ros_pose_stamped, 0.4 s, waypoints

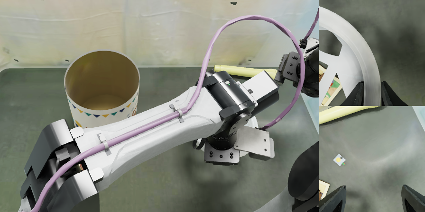R 357 -405 214, 30 -16 -94, -44 -90 1, 59. L 193 -211 172, -4 -32 -95, -98 20 -3, 18. Camera -3 -3 713, 50 -11 -86, -5 -99 10
right_pose: {position: {x: 0.3573, y: -0.4051, z: 0.2138}, orientation: {x: 0.959, y: -0.224, z: 0.167, w: 0.042}}
right_gripper: {position: 0.0595}
left_pose: {position: {x: 0.1930, y: -0.2108, z: 0.1715}, orientation: {x: 0.624, y: -0.764, z: 0.114, w: 0.117}}
left_gripper: {position: 0.0177}

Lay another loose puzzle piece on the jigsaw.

right_pose: {position: {x: 0.3589, y: -0.4052, z: 0.2118}, orientation: {x: 0.960, y: -0.224, z: 0.166, w: 0.042}}
right_gripper: {position: 0.0596}
left_pose: {position: {x: 0.1710, y: -0.2668, z: 0.1185}, orientation: {x: 0.551, y: -0.810, z: 0.113, w: 0.165}}
left_gripper: {position: 0.0127}
